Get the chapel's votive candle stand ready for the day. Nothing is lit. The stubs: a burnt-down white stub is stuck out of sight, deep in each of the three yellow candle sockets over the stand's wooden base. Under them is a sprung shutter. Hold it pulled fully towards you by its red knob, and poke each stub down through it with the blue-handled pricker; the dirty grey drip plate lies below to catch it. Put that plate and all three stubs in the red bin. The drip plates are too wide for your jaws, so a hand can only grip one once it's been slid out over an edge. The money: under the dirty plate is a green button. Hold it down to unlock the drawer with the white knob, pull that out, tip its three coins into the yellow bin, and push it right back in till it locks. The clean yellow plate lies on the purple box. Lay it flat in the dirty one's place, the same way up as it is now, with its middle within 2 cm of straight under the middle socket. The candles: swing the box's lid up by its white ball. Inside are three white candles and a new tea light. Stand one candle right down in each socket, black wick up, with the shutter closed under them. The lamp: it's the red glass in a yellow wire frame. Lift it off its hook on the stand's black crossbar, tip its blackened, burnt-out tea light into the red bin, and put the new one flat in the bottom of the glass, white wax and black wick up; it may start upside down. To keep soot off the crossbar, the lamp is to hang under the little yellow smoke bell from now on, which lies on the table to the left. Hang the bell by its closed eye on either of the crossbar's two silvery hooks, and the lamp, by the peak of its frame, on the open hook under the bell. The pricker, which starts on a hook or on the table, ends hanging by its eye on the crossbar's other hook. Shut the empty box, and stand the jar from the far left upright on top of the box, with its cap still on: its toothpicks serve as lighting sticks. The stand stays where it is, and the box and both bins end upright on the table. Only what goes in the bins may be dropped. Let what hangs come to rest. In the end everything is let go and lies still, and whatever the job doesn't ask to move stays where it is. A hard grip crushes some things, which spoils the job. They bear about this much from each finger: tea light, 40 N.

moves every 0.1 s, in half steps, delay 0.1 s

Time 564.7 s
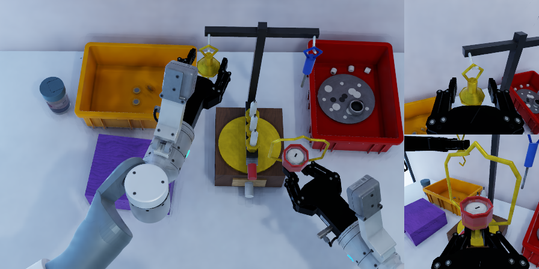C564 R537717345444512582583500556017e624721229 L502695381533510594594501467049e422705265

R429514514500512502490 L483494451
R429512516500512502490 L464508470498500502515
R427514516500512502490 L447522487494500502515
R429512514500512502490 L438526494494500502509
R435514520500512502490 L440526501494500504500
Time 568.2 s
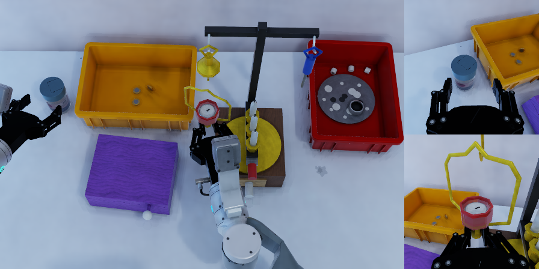C564 R502731374480512597598500520017e581727262 L421741386533542584593500463063e405693251

L493522512498500500500
L495516510
Re511490515 L496510508
Re513488517 L498510506498500500500
L498512506
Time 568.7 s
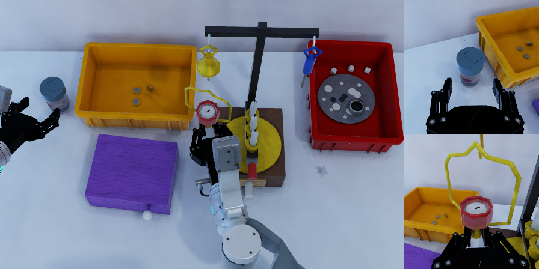C564 R502732374480512597598500520017e582726264 L419746387533544584593500463063e408695254

L498510508
L498510506498500500500
L502504504
L502500504
L502498502
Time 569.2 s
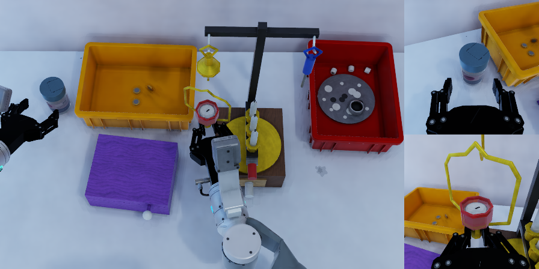C564 R502731374480512597598500520017e582726264 L418749388533545583593500463063e409696256

L504498502
L504498502
L504498502
L504498502
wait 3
R501500516 L511512523
R502500530 L520522539
R501498524 L520516531
